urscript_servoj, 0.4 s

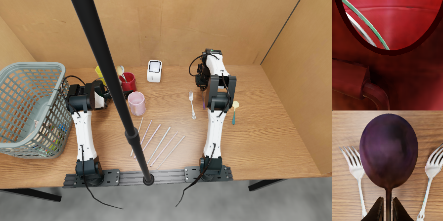R joints -5 133 120 -75 -1 -4, 460 -292 91, 3 1 -100, -2 -100 -1, 8. L joints 5 145 76 52 59 16, 541 156 31, 57 -81 -15, -82 -58 2, 89. Camera -181 -49 852, 55 -3 -84, -4 -100 1
servoj([-0.0886, 2.3248, 2.1026, -1.3124, -0.0150, -0.0718]) # right
rq_move(232) # right
servoj([0.0889, 2.5386, 1.3191, 0.9150, 1.0331, 0.2738]) # left
rq_move(13) # left

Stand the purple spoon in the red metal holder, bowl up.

servoj([0.0395, 2.1713, 1.9538, -1.1500, -0.0844, -0.0318]) # right
rq_move(255) # right
rq_move(28) # left
